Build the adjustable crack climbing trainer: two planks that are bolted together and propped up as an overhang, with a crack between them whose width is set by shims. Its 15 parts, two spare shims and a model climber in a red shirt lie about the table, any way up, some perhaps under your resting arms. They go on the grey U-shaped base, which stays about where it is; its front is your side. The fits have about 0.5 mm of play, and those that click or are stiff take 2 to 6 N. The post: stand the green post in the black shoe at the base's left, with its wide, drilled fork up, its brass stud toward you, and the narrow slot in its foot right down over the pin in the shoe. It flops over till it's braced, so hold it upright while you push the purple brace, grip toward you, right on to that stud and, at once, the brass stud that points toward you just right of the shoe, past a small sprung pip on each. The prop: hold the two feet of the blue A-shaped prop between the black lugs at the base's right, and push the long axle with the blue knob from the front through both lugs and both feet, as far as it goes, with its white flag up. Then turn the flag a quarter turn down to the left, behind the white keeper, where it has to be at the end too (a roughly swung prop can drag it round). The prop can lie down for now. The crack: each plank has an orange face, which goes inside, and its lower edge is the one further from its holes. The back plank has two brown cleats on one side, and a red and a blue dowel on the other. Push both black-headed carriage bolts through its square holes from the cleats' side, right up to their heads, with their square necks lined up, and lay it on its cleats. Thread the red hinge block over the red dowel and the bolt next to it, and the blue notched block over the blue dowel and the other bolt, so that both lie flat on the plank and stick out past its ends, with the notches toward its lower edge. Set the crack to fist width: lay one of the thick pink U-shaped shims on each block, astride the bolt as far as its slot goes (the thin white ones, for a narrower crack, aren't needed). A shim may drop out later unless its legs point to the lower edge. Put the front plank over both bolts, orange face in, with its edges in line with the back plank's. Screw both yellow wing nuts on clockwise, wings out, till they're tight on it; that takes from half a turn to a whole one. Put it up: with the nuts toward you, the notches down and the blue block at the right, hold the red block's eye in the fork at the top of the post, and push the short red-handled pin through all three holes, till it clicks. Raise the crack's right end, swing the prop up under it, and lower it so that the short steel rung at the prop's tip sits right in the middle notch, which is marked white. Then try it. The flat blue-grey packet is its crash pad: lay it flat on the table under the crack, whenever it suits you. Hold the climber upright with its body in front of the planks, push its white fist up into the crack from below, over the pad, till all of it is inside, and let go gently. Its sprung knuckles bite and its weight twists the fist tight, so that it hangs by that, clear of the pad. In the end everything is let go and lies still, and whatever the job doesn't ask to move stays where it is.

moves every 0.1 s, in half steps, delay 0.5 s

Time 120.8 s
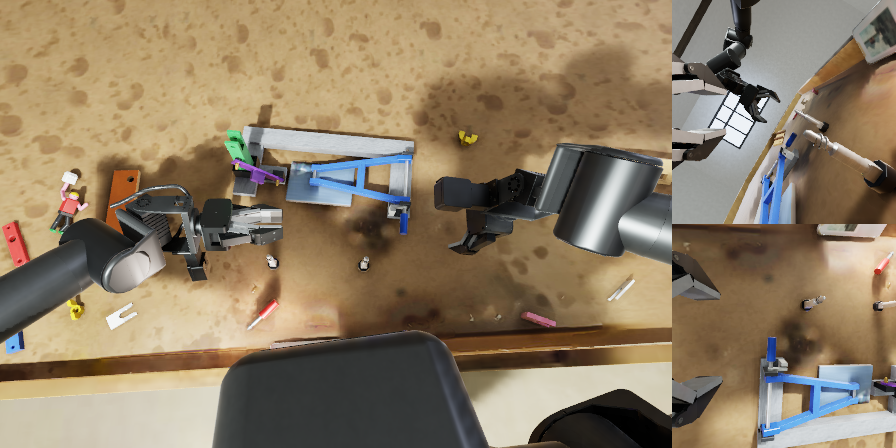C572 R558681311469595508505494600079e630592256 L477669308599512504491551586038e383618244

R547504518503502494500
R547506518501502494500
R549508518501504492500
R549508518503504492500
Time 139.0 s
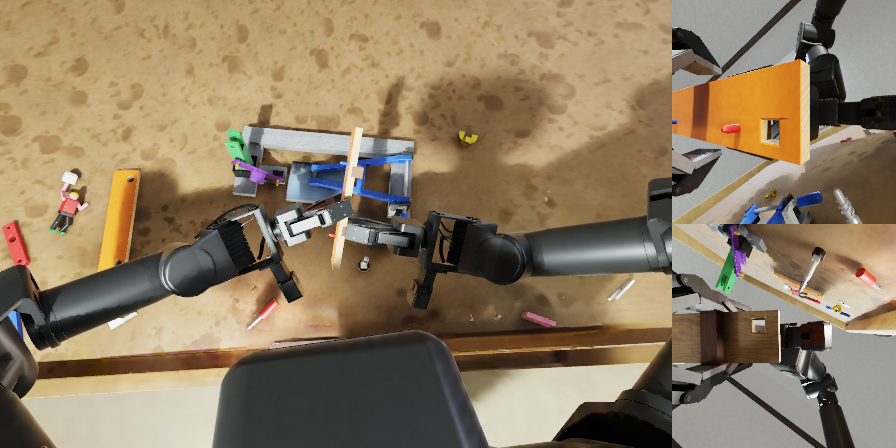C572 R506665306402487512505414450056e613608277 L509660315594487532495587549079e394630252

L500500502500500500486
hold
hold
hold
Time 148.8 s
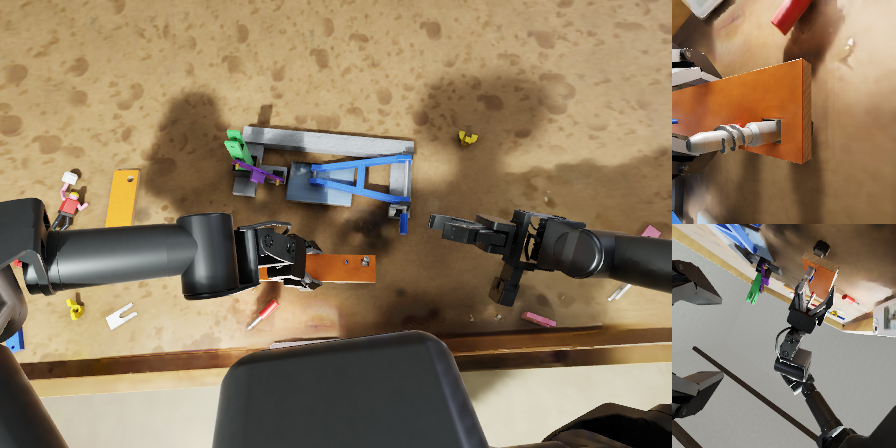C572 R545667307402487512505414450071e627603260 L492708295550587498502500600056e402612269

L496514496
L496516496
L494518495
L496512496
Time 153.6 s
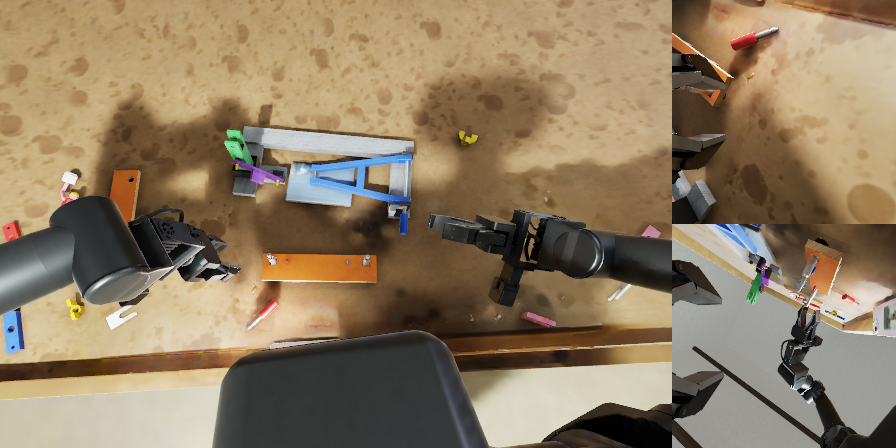C572 R545667307402487512505414450071e627603260 L446695298530594513445505584050e381601246

L445496507502480504500
L443494507502480504500
L437496505502480504500
L441496505502480504500
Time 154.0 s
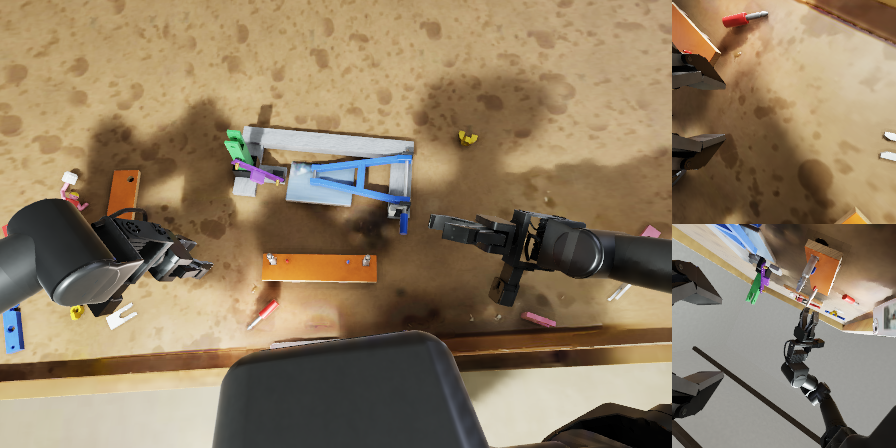C572 R545667307402487512505414450071e627603260 L432694299525595517432504573050e377601238

L448496503500482502500
L443496507502482502500
L437496507502478504500
L441496505502478504500
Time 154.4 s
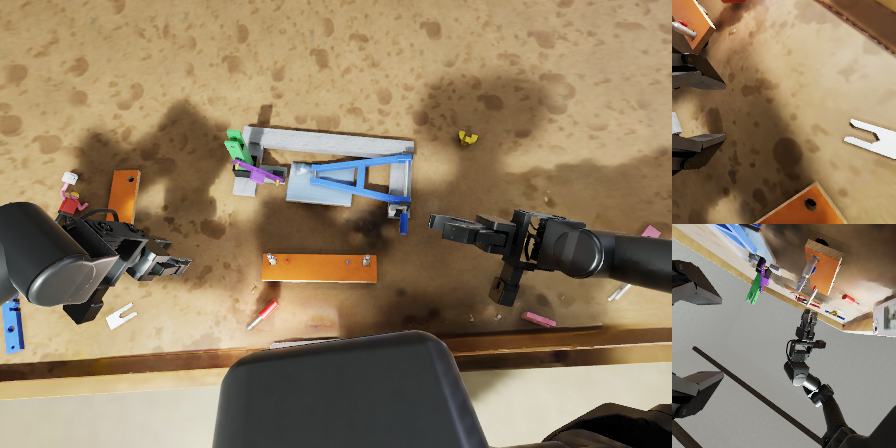C572 R545667307402487512505414450071e627603260 L421694300519596521422502563050e376600232

L445496505502482502500
L443496505504482502500
L443496507504480502500
L441498507504480502500
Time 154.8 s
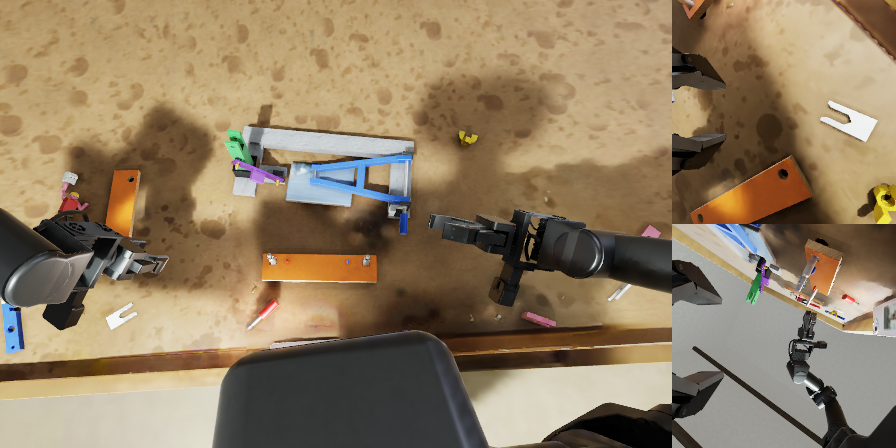C572 R545667307402487512505414450071e627603260 L408694300514596524413500549050e374600227

L441498507504480502500
L441498505504480500500
L445498505504480500500
L439500505504478502500
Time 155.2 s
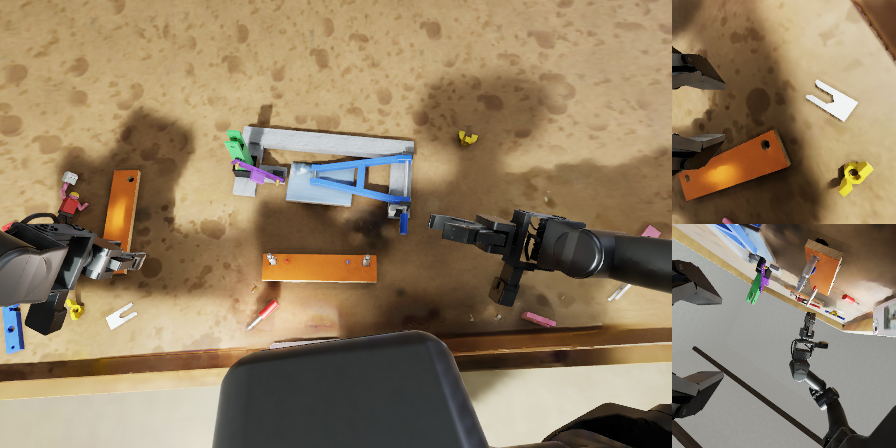C572 R545667307402487512505414450071e627603260 L396694301508596527407498537050e373600223

L433500506504476502500
L431500504506476501500
L431500504506476501500
L430502502506476501500
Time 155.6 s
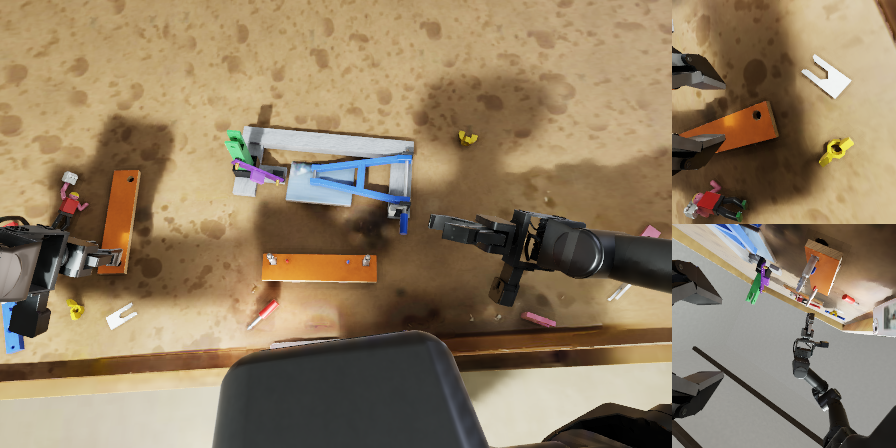C572 R545667307402487512505414450071e627603260 L386694302504595530403496525050e373600220

L429502504506476503500
L428504502506474501500
L427506504508474501500
L423506503508472501500
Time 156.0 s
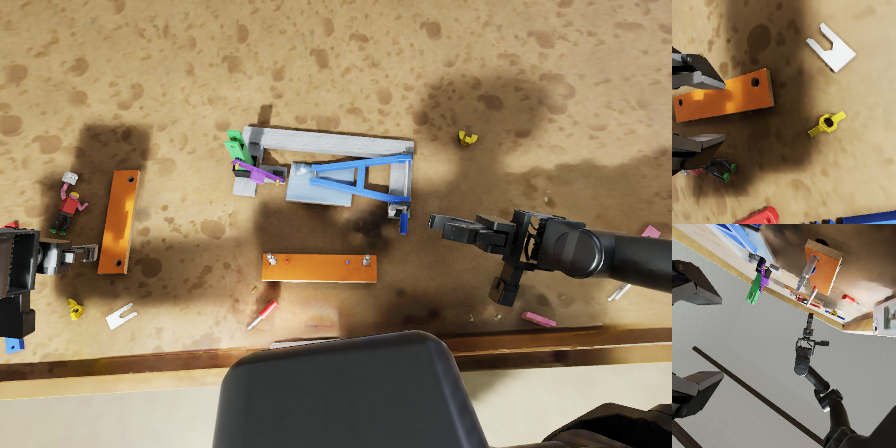C572 R545667307402487512505414450071e627603260 L371694303498594534400495507050e373600218

L422508501508470501500
L419508503510468501500
L417510503510468499500
L428510502510470499500
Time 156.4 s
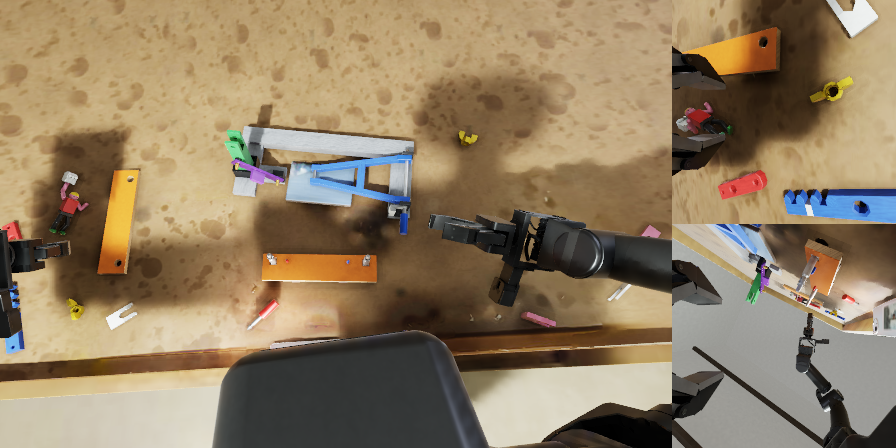C572 R545667307402487512505414450071e627603260 L358694304492592537401495491050e373600218

L438510501510474499500e501518506
L458510500508482501500e502516504
L476512496504486498500
L492510495500494498500
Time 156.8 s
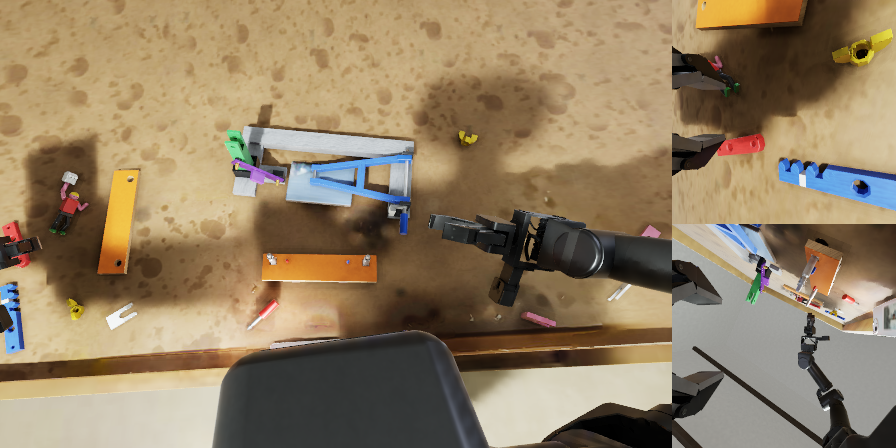C572 R545667307402487512505414450071e627603260 L342695305483590541405497468050e373601218

hold
L502500504
L502498504
L502498504
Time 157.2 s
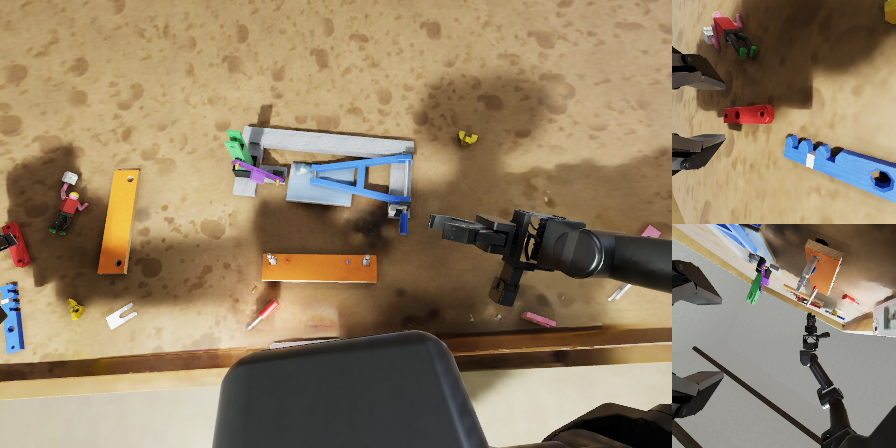C572 R545667307402487512505414450071e627603260 L330697305476587544412500452050e373603220

L502498504
L502498504
L502498504
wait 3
L499514506
L495528510
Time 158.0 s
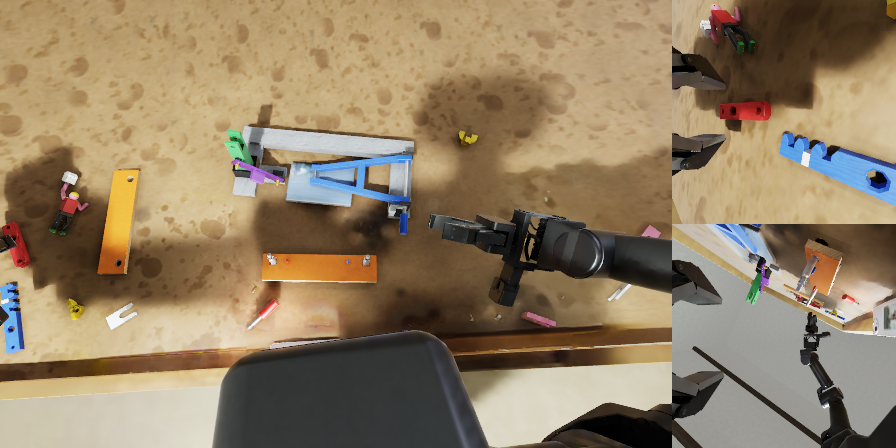C572 R545667307402487512505414450071e627603260 L330697306476587544413500451050e373604221

L495542510498498500500
L493546509
L497540508
L498534504
L496530502
L498528504
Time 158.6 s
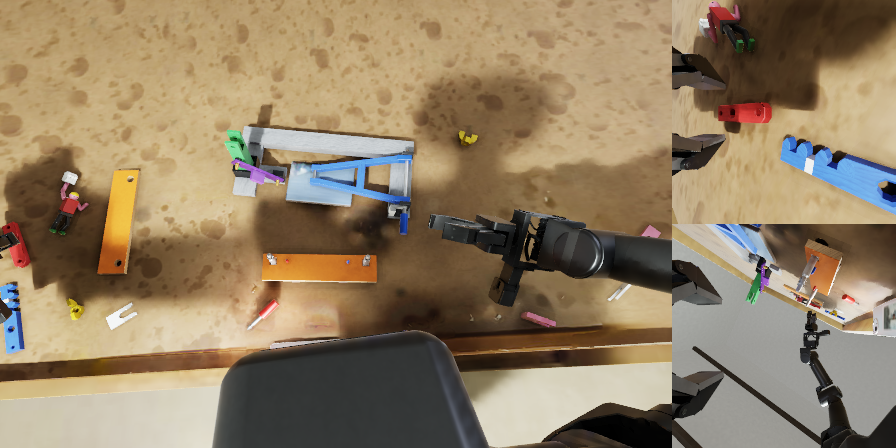C572 R545667307402487512505414450071e627603260 L329700308476586544413501451050e374605223

L498516500
L500508498
L498502498498500500461
L500502498498500500461
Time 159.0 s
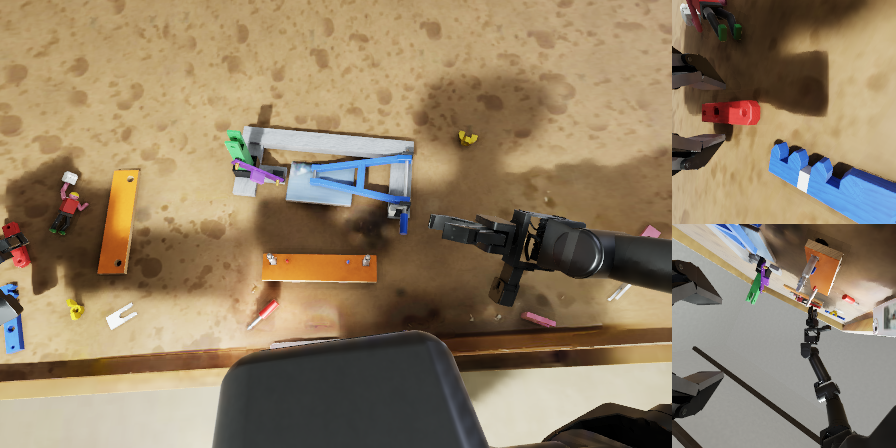C572 R545667307402487512505414450071e627603260 L328708310476587544413500451050e376609229

L500502498498500500473
L500502498500500500486
L500502498500500500486
L500502498500500500486
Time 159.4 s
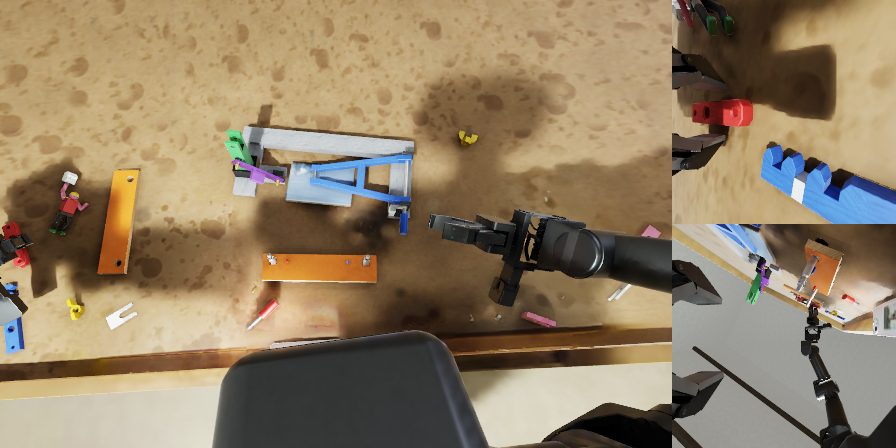C572 R545667307402487512505414450071e627603260 L327710310476587543413500451038e376611231

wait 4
L500486498
L500472498
L514462497498506500490
L528462496496512502490
L555458493492522501490
L575454488490528501490
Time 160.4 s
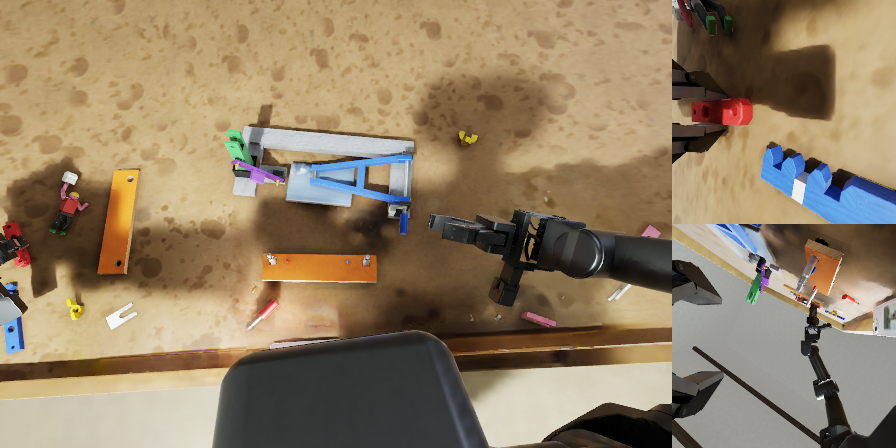C572 R545667307402487512505414450071e627603260 L328710310476587543413500451026e376610230

L600446487488540499490
L616440486484548499490
L623438491486552499490
L627440495488556499490
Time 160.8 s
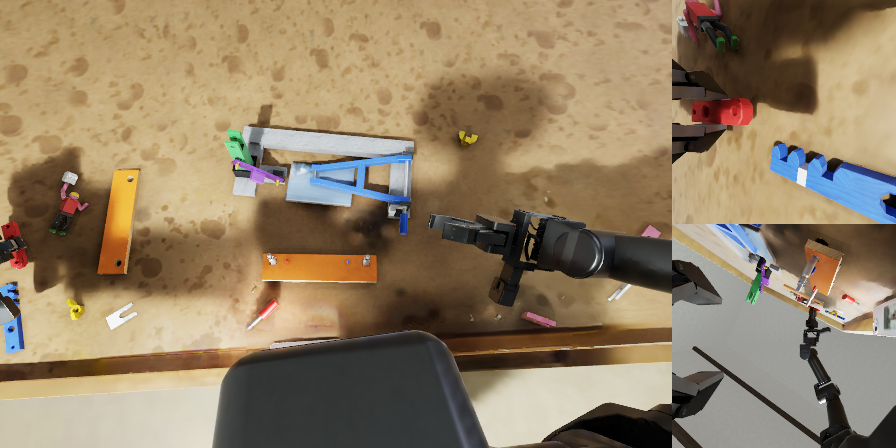C572 R545667307402487512505414450071e627603260 L332704308478589541410498457026e375607226

L625448495490558497490
L625452499492558495490
L621460498492558495490
L622466501494560495490
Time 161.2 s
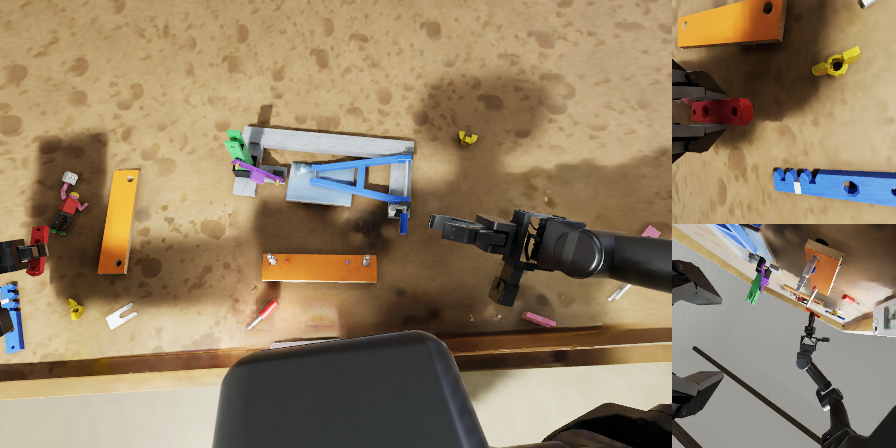C572 R545667307402487512505414450071e627603260 L353695303490593535401494487026e373601219

L622474501497560494490
L622480501499560492490
L626488501501558490490
L628494501503558490490
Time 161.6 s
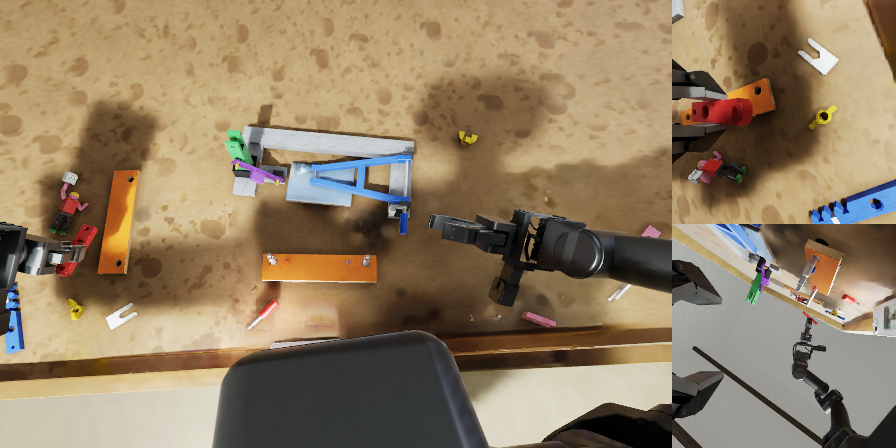C572 R545667307402487512505414450071e627603260 L379686301506596527404498529026e373599218

L631502499503558488490e509526537
L635508498505558486490e512532543
L639520492505556484490
L637522492505556484490
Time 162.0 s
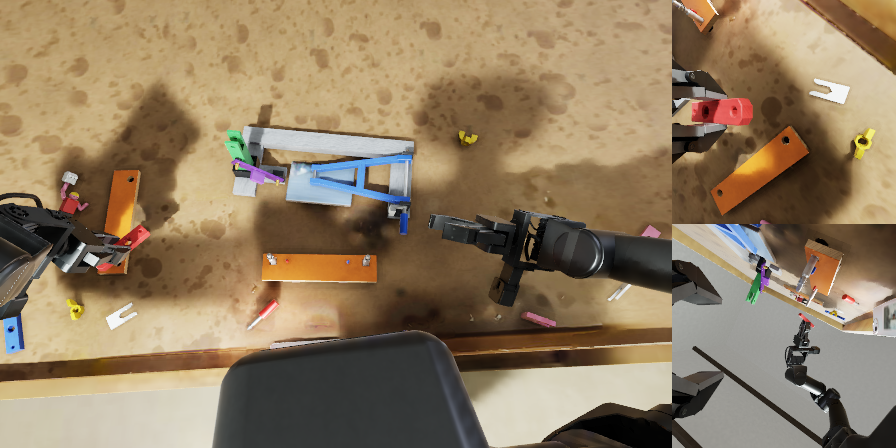C572 R545667307402487512505414450071e627603260 L407681301523596518429504570026e374600223

L625522493507548487490
L611522492507540489490
L589520492505530490490
L573516492505524490490
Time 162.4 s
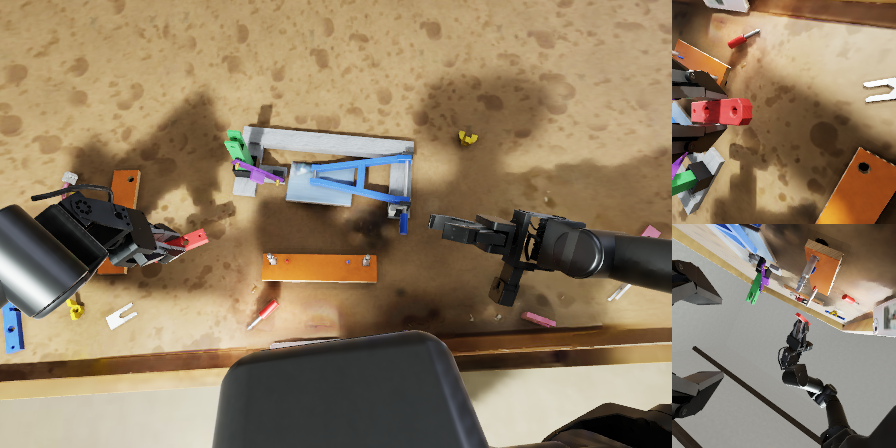C572 R545667307402487512505414450071e627603260 L430681301536593511459505591026e375603230

L549512496505516494490
L532510497502510496490
L514504501
L504502502
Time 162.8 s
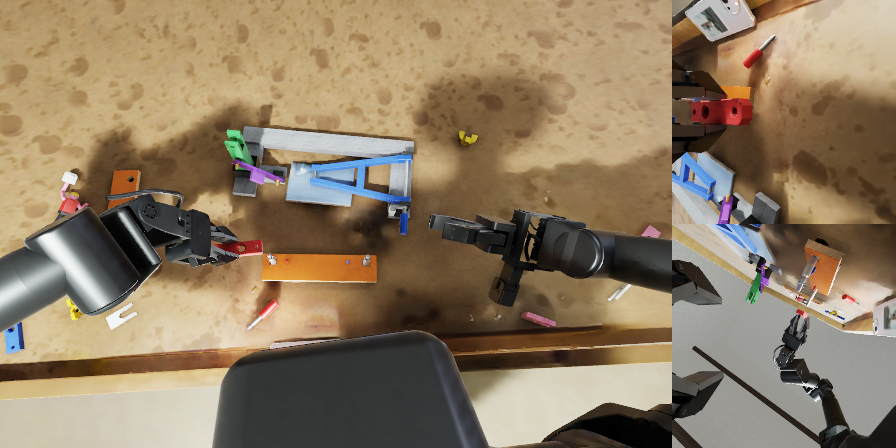C572 R545667307402487512505414450071e627603260 L455685300546589502491502600026e379608239

hold
hold
hold
L502504500
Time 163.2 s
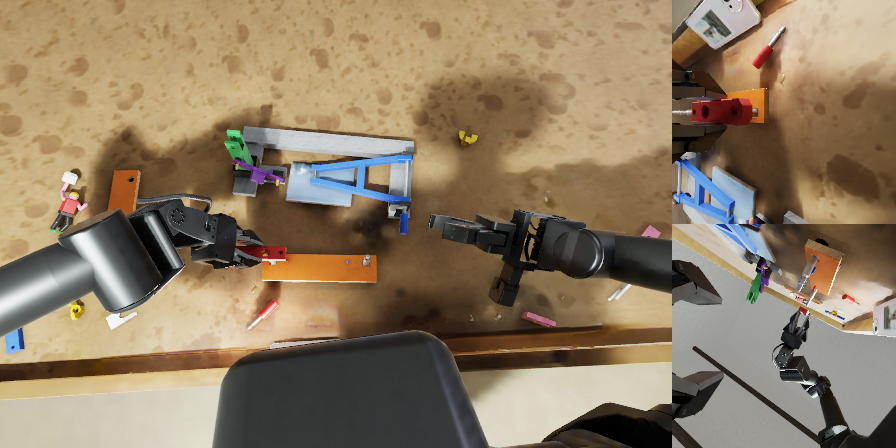C572 R545667307402487512505414450071e627603260 L464687299550587499502500600026e381611244

L504508500
L504510500
L502510500
L502510500
L500510500
L500510500
L500510500
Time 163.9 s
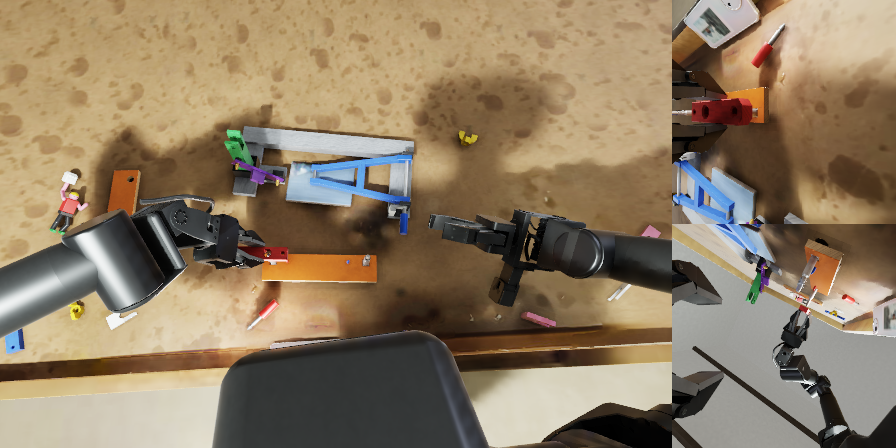C572 R545667307402487512505414450071e627603260 L464689299550587499502500600026e382611244

L500510500
L500510502
L500510502
L502510500
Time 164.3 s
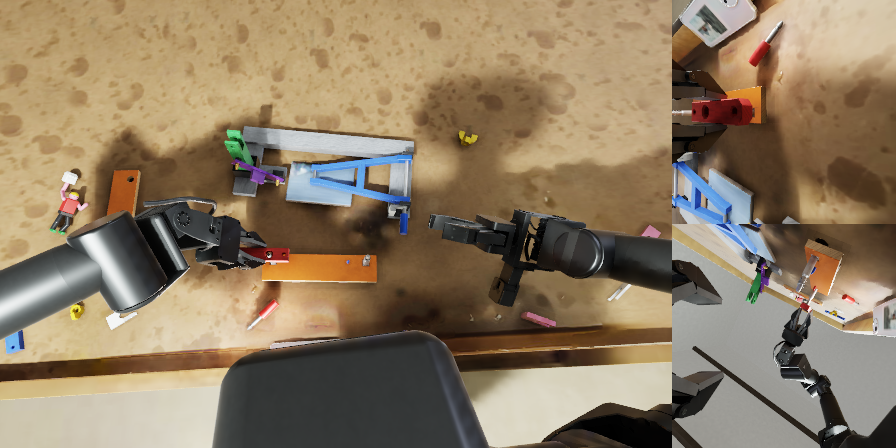C572 R545667307402487512505414450071e627603260 L464691299550587499502500600026e382612245

L500510500
L500510500
L500510500
L500510500
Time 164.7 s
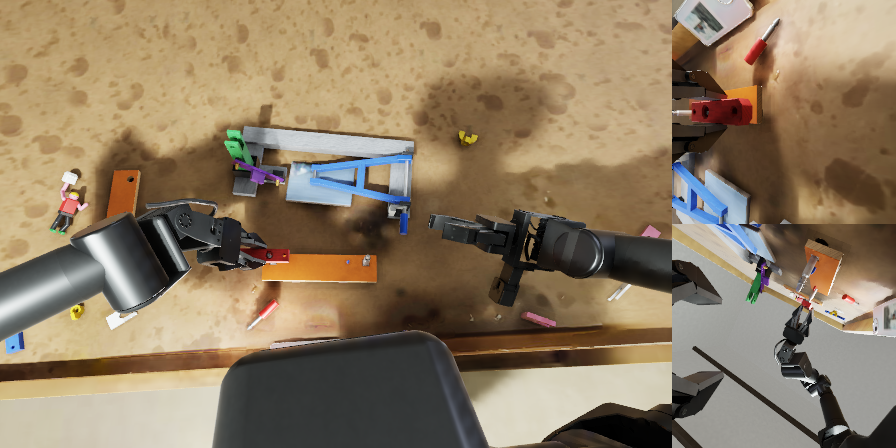C572 R545667307402487512505414450071e627603260 L464692299550587499502500600026e382613245

L500510500
L500510500
L502510500
L502510500
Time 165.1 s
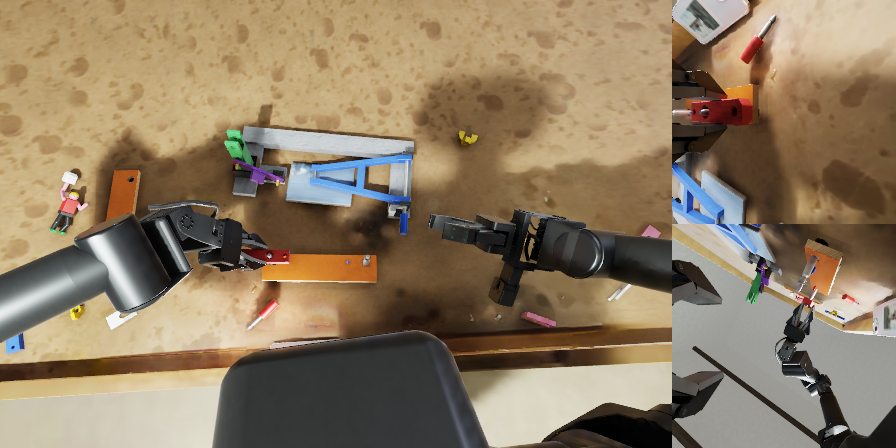C572 R545667307402487512505414450071e627603260 L464694299550587499502500600026e383614245

L500510500
L500510500
L500510500
L500510500
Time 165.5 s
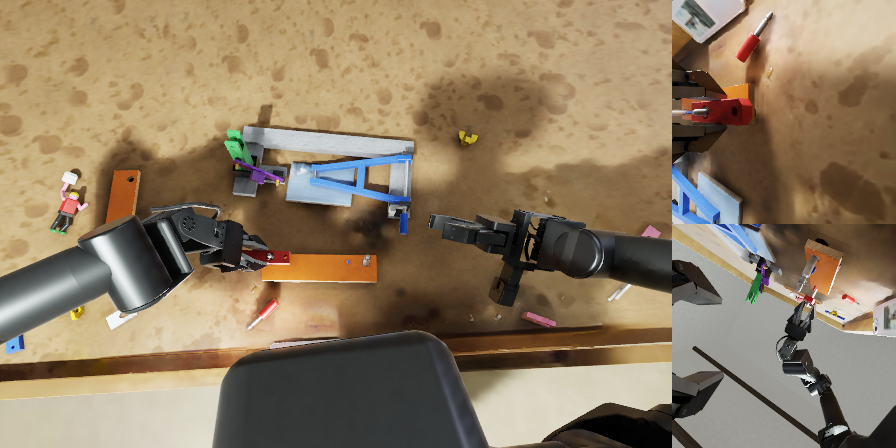C572 R545667307402487512505414450071e627603260 L464696299550587499502500600026e383614245

L500510500
L500510500
L500510500
L500510500
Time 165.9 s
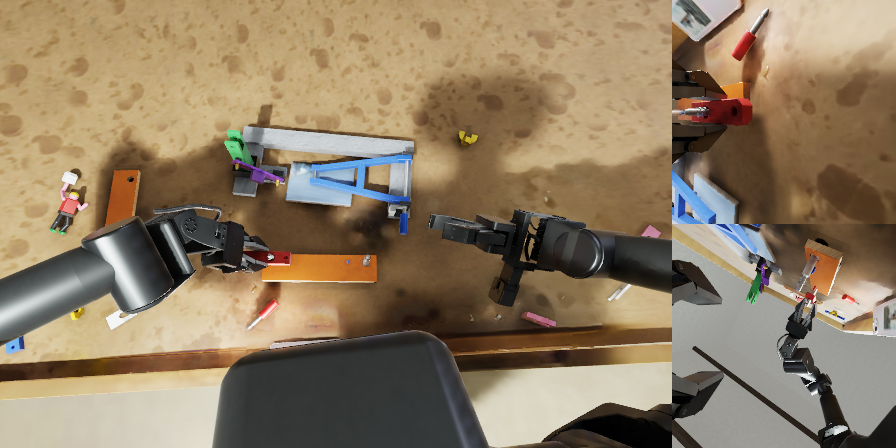C572 R545667307402487512505414450071e627603260 L464698299550587499502500600026e383615245

L502510500
L502510500
L500510500
L500510500
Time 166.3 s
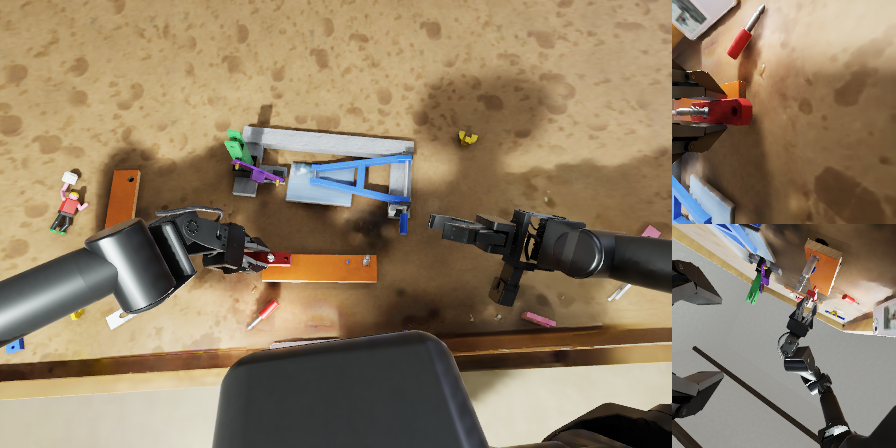C572 R545667307402487512505414450071e627603260 L464700299550587499502500600026e384616246

L500512500
L500510500
L500510500
L500506502
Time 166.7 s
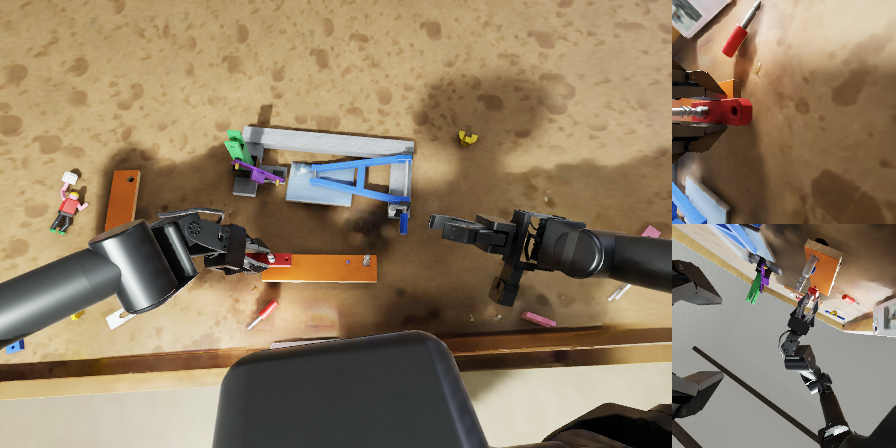C572 R545667307402487512505414450071e627603260 L464702299550587499502500600026e384617246

L500504500
L500504500
L498504500
L498504500
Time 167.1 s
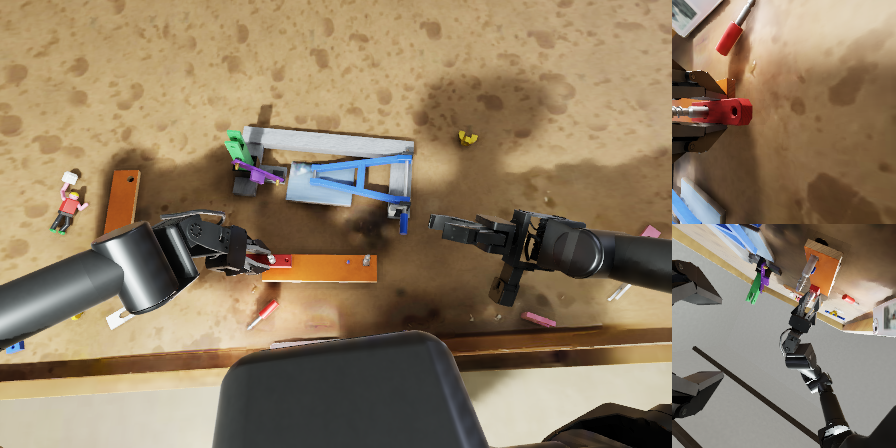C572 R545667307402487512505414450071e627603260 L464704299550587499502500600026e384618246

L498504498
L498504498
L498504500
L498502500
L500500500
L500500500500500500514
L500500500500500500514
L500500500500500500511
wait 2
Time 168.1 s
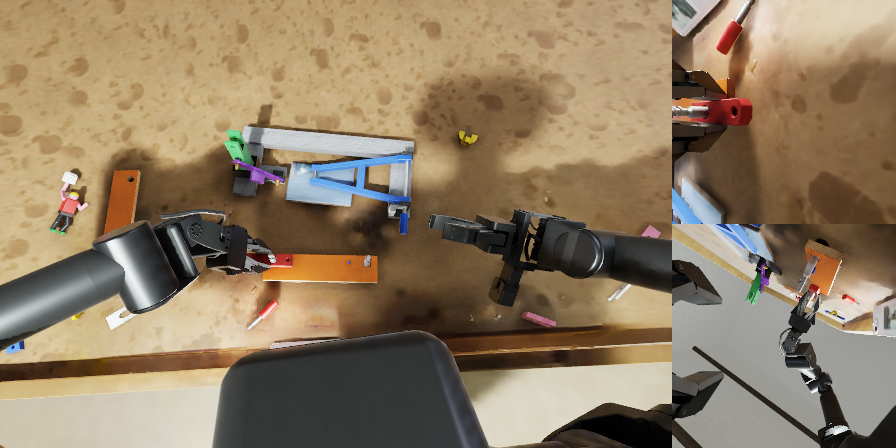C572 R545667307402487512505414450071e627603260 L465704299550586499502500600026e385618246

hold
hold
hold
hold
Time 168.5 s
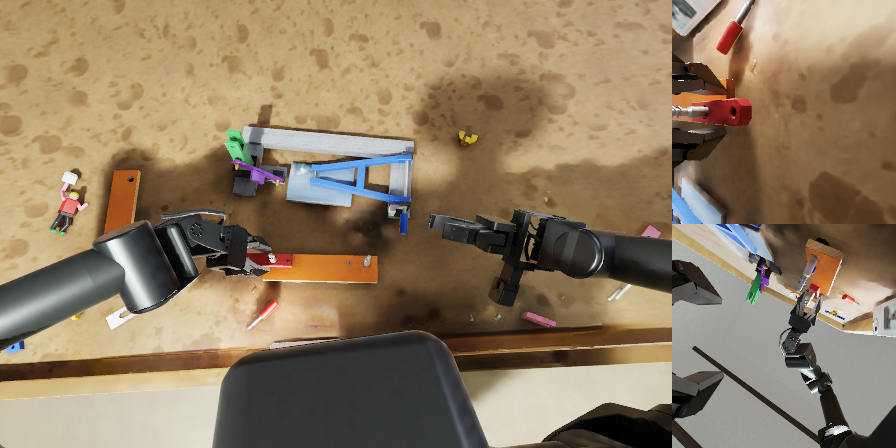C572 R545667307402487512505414450071e627602260 L465704299550586499502500600038e384617246

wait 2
R512504501499498494500 L494488499
R524506502499498490500 L490476499
R551512508502498480500 L484456503
R572518508503496470500 L478442504
R601520515503496460481 L462446501500492502500
R619522516504494452481 L450456496499486506500
R633522522505494448487 L425464485497476510511
R636520524505492446500 L408468478495468512511
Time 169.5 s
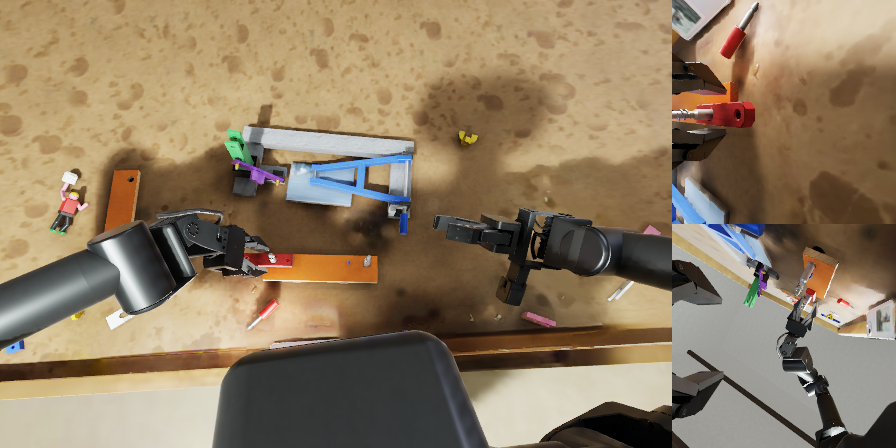C572 R550669306401495509500413451071e629601257 L463700298550586498503501600038e383615244

R641522522505492444500 L382472472495456514508
R639520522505490446500 L370472467495450514500
R637522520503488448500 L363480462495446514500
R637524518503488446500 L363488460497444514500
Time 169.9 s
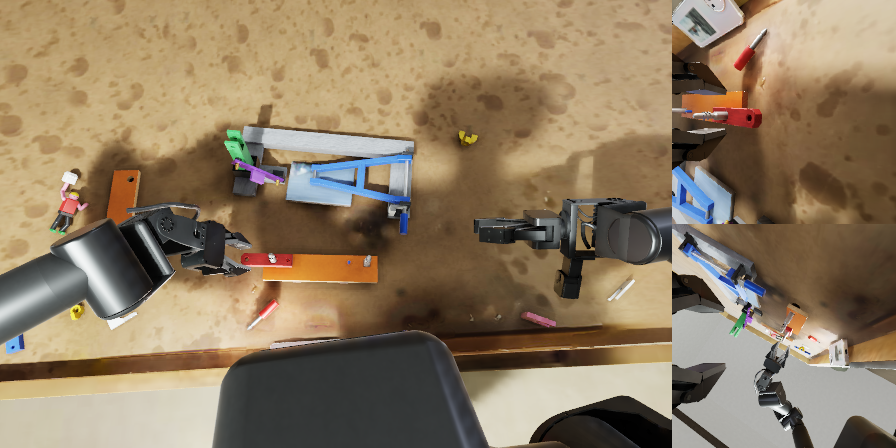C572 R573675307404529503474418449053e633598248 L454691297547588501493503600042e378609236

R637526516501488444500 L365496458497442512500
R635526512499486446500 L367502456499442512500
R637528512497484446500 L369510457501440510500
R640532508497486444500 L372516453501440508500
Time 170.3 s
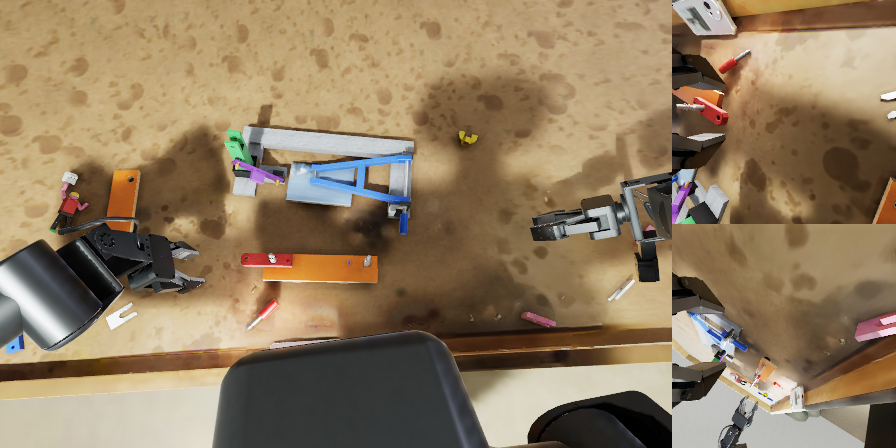C572 R599681309421561497450433445053e634597245 L432687290538592510464505593049e374603221

R640532504495486443500 L374518451503440506500e514458437
R636530504495484445500e469490560 L378520451506440505500e515456447
R622528505494486451500e467498559 L374528443506442503500
R610522500492488457500 L376528445508442503500
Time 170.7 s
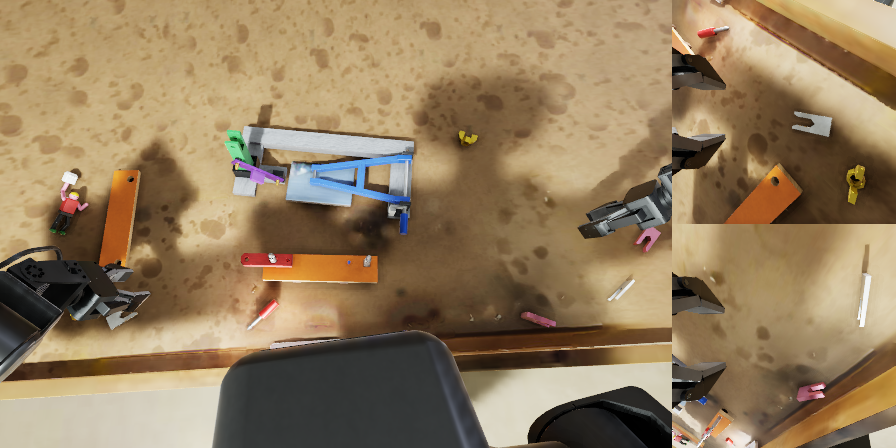C572 R628687312452587491434457439053e632593251 L405687282524595522429502571049e373596203

R589520498493490465500 L376526445510442501500
R572518498494492471500 L380522449512444499500
R546514502496494480500 L390518454512450499500e507486485
R528508502497494488500 L403512461512456499500e505488492
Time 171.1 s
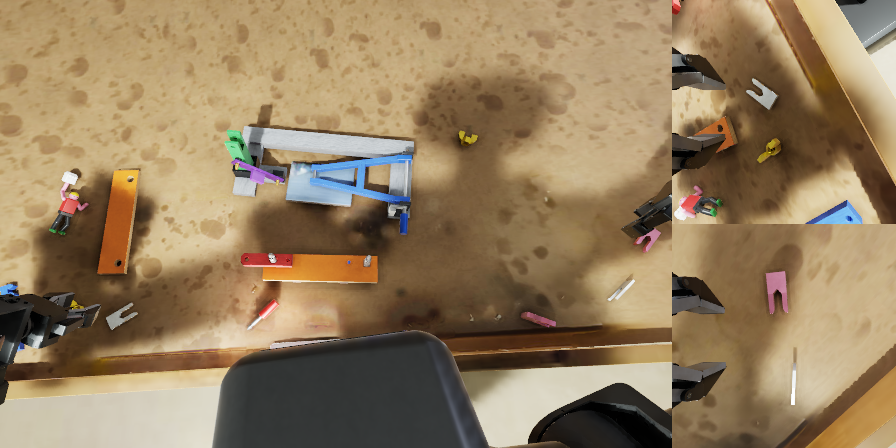C572 R657693314491599486429484432053e627591261 L381690274509594534406497534049e376590191

R514504503499496494500 L423512461508466499500
R506502503 L437508468508472499500
L457504482506482499500
L471502489504488498500
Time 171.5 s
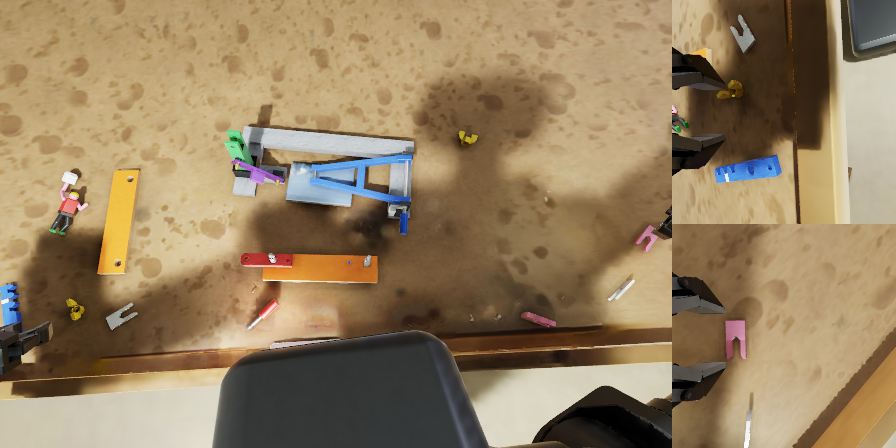C572 R674696314515597483431498428053e623595268 L357695265494590543400497494049e378588183

L486500497504494498500
L496498500
hold
hold
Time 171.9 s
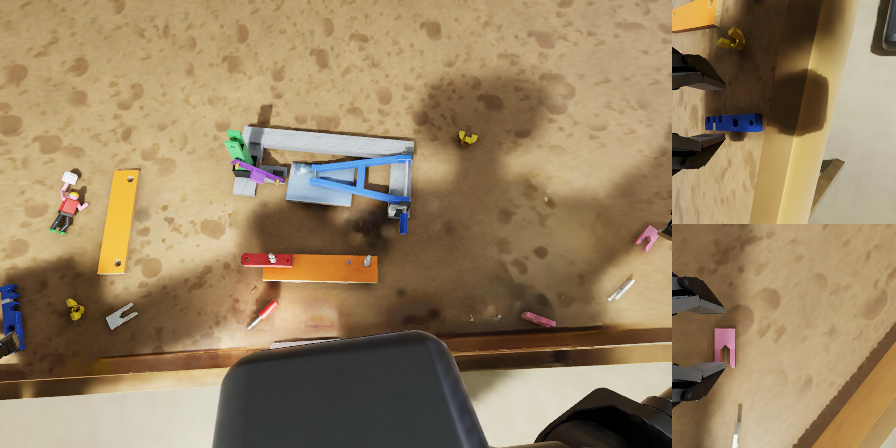C572 R677697314519597482432500427053e622596269 L342697259485587546404499471049e379587182

hold
hold
R498496498502506500500
R498494498506512499500
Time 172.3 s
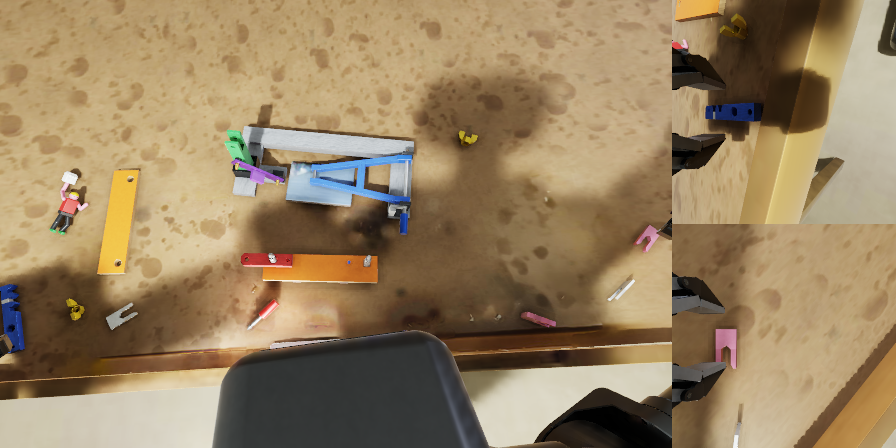C572 R677697315519597482432500426053e622596269 L339697258484587547406500467049e379588182

R496492498510520497500
R496490496510526497500
R494490495510526499500
R494492495512524497500
R494494495510522497500
R494494497510522499500
R496494498510522499500
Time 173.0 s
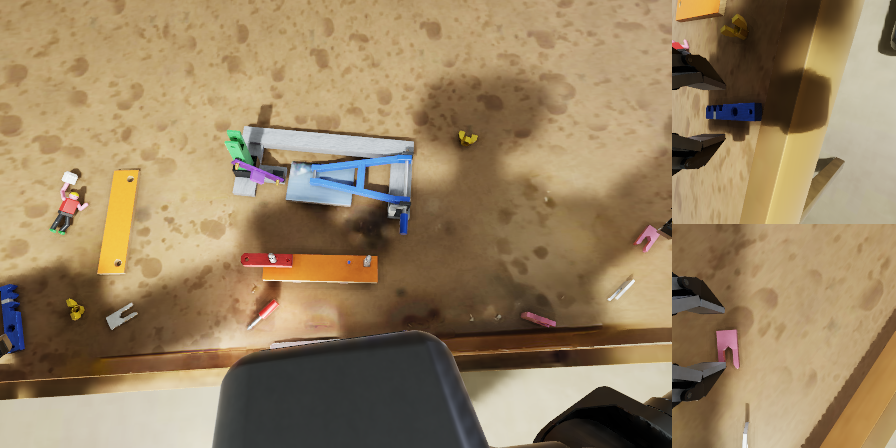C572 R676696314520597485423506436053e623595268 L339697258484587547406500467049e379587182

R495496494510522501500
R494496495510522501500
R496496496510520499500
R496498496508520499500
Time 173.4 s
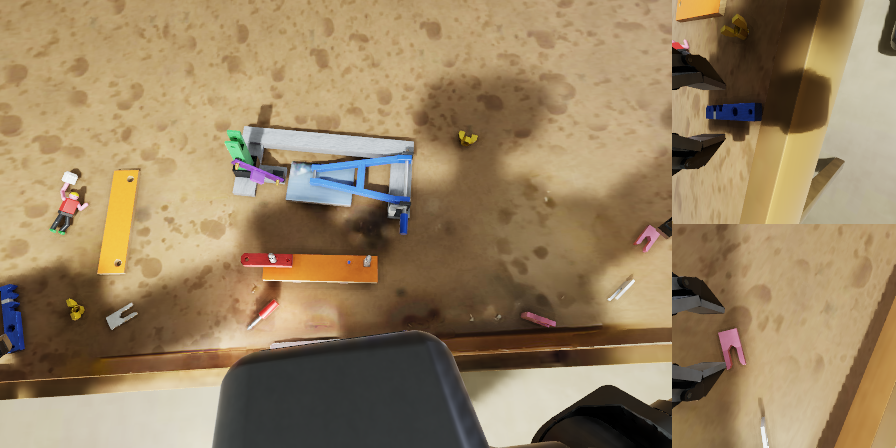C572 R676695314520597489415512449053e624593266 L339697258484587547406500467049e379587182

R494498495508520501500
R496498496508520501500
R497500492510522501500
R499498494510522499500
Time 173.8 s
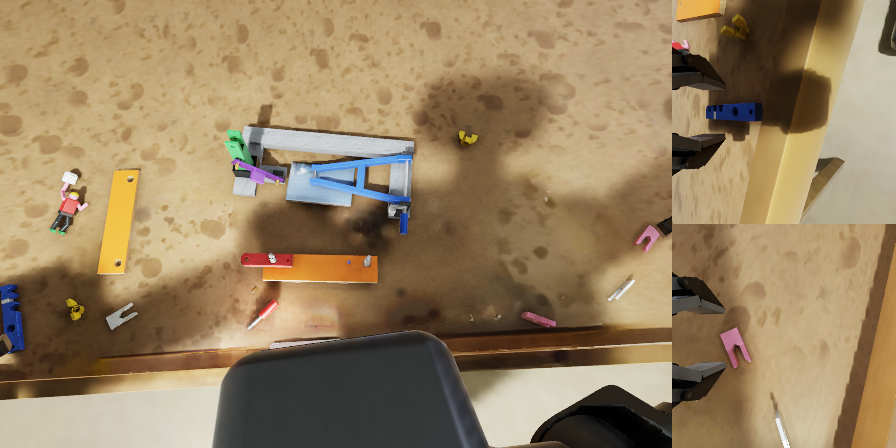C572 R675694313520598493408516464053e625593264 L339697258484586548406500467049e379587182

R497500494508520501500
R494500497508518501500
R499500494508520501500
R499502492510520501500
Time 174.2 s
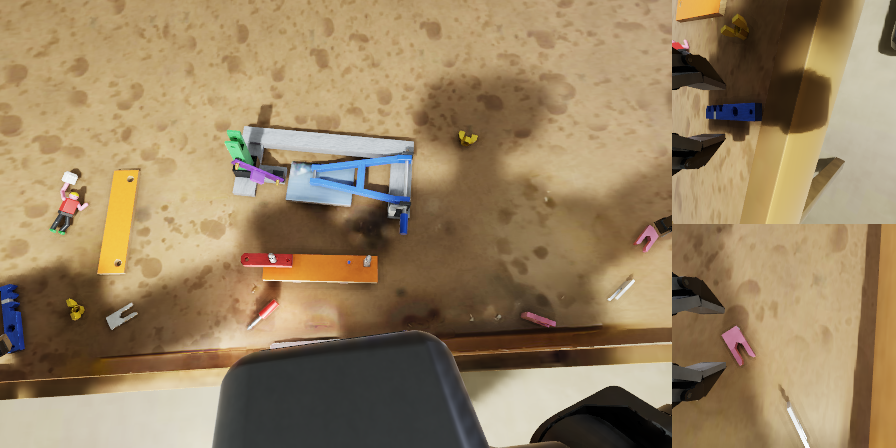C572 R674693312519598496404518479053e626593263 L339697258484586548406500467049e379587182

R499502494510520501500
R495502494508520503500
R496502496508520503500
R499504492508520503500
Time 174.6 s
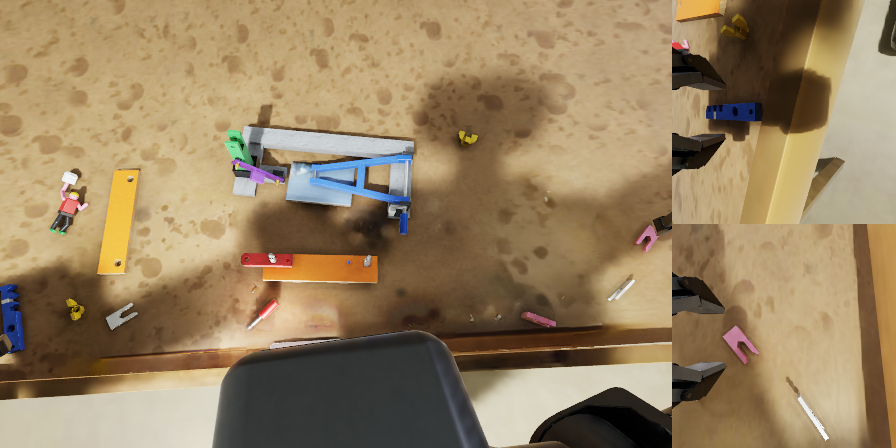C572 R673693312519598500402519496053e628593260 L339697258484586548406500467049e379587182

R501504490508520501500
R499504492508520501500
R497504494508520503500
R496504496510520503500
